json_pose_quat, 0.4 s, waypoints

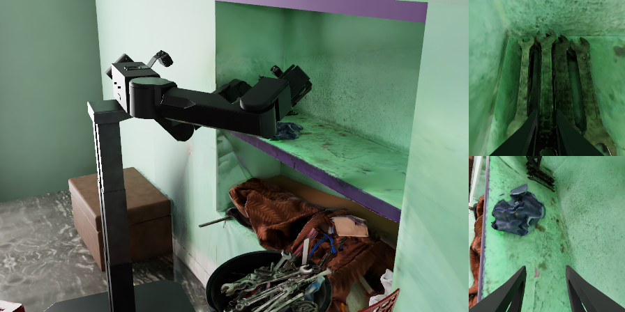R 522 -158 206, 45 73 -51, 76 -3 65, 44. L 634 343 34, 75 10 -65, 12 -99 0, 20. Camera -327 -1708 626, 35 87 -34, 93 -37 0
{"right": {"position": [0.522, -0.158, 0.206], "rotation": [0.042, -0.518, -0.696, -0.495], "gripper": 0.044}, "left": {"position": [0.634, 0.343, 0.034], "rotation": [0.028, -0.907, -0.056, -0.416], "gripper": 0.020}}

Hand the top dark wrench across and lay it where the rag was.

{"left": {"position": [0.594, 0.290, 0.110], "rotation": [0.028, -0.878, 0.031, -0.476], "gripper": 0.000}}
